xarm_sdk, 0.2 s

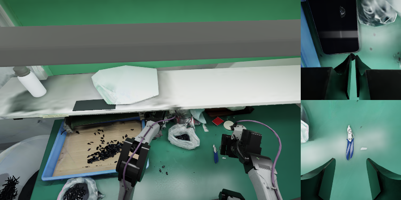R 226 -322 150, 66 -19 -72, -28 -96 0, 57. L 409 31 37, 40 -2 -92, -8 -100 -1, 7. Camera -29 120 866, 67 -9 -73, -14 -99 0
right.set_servo_cartesian([225.9, -321.6, 149.8, -180.0, -43.6, -16.1])
right.set_gripper_position(554)
left.set_servo_cartesian([409.2, 30.8, 36.9, -179.4, -23.5, -4.9])
left.set_gripper_position(65)

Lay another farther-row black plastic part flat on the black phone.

right.set_servo_cartesian([225.6, -321.5, 149.5, -179.9, -43.5, -16.2])
right.set_gripper_position(555)
left.set_servo_cartesian([432.4, 37.1, 43.2, -179.0, -22.7, -6.0])
left.set_gripper_position(0)
